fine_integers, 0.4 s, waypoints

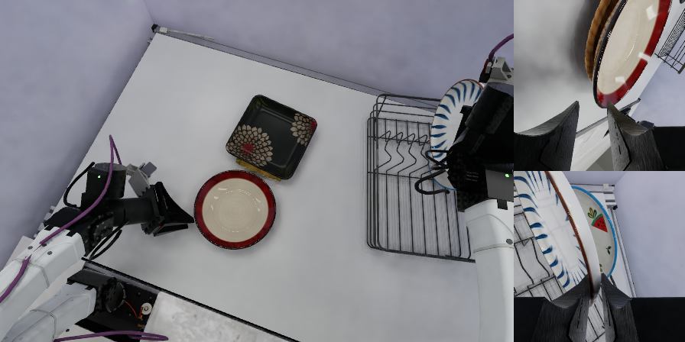R 523 -330 258, 75 -45 -49, -23 -87 44, 10. L 215 199 70, 45 -59 -67, 45 -49 74, 30. Camera 155 -5 774, 31 11 -94, 33 -94 0
52316,-32985,25754,23416,-145,11797,1003,21502,19857,6963,21781,8117,3022,2951

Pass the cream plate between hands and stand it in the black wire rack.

51704,-33128,25172,23034,-355,11955,0,22745,19025,6048,21662,8097,3309,3040
